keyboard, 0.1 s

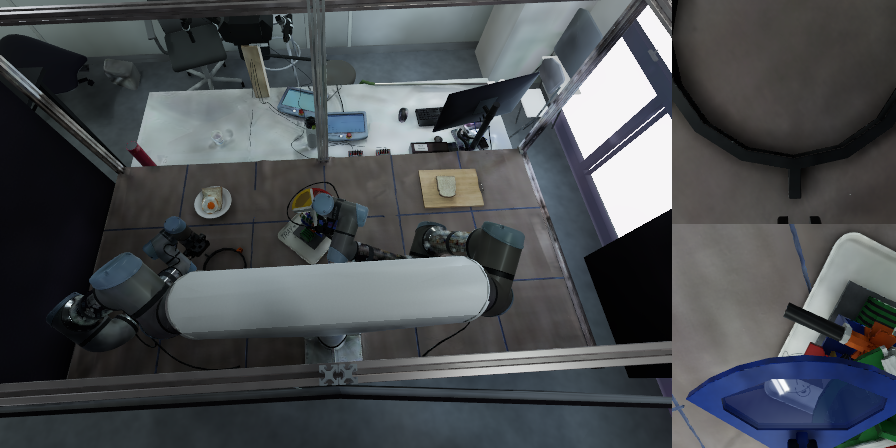R -7 1323 659, 13 93 33, -97 5 25, 8. L -685 1597 593, 0 100 0, -56 0 -83, 16. Camera 1651, 0 91 42, 100 0 0

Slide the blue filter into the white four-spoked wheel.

R> a6 f1 w2 e1 x8 L> x1
